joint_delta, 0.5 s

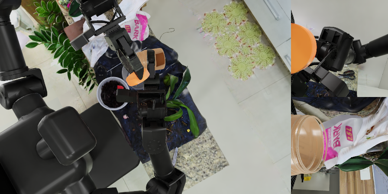R joints -46 -27 47 -128 36 15 58, 459 123 232, 47 79 -39, 25 31 92, 78. L joints 35 123 53 -102 38 -52 -41, 356 33 394, -4 -86 -50, -8 50 -86, 74. Camera 271 -133 1198, 8 13 -99, 83 -55 0

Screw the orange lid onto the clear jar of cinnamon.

R597581391499392723674478 L500500500500500500500481
